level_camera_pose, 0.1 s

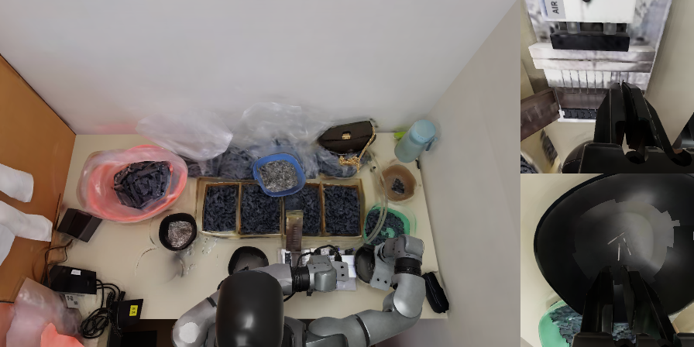R 338 1092 183, 0 100 0, -95 0 32, 8. L 142 1080 138, -1 100 0, 0 0 -100, 2. Camera 1120, 0 92 39, 100 0 0
R584773296500600500405500532008 L536770284499600500500500400002

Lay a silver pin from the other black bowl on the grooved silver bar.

R584773296499600500405500532008 L535770284499600500500500400000
